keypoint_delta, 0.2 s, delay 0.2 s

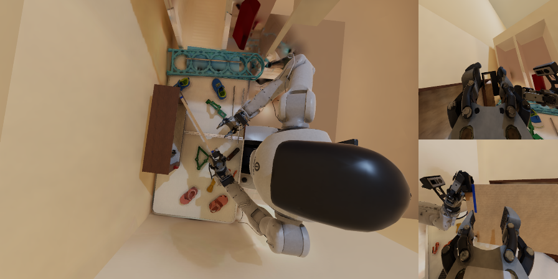R 67 915 78, -74 -31 -60, -63 0 78, 60. L 36 839 -50, -20 -79 57, 85 15 50, 33. Camera 1189, 0 100 4, 100 0 0

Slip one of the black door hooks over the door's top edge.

R500500500503500497497499504 L499500500515503509486498492
